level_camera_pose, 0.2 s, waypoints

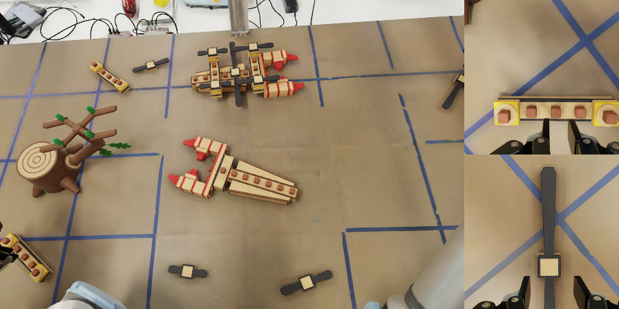R 650 713 579, 0 100 1, 78 0 -63, 47. L -586 710 74, 0 100 1, 80 0 -61, 21. Camera 786, -6 91 41, 100 7 0
R662678395500600501578500437047 L353678268500600501580500439021

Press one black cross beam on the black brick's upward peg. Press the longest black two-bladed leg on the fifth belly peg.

R662688395500600500578500438046 L353687268500600501580500440022
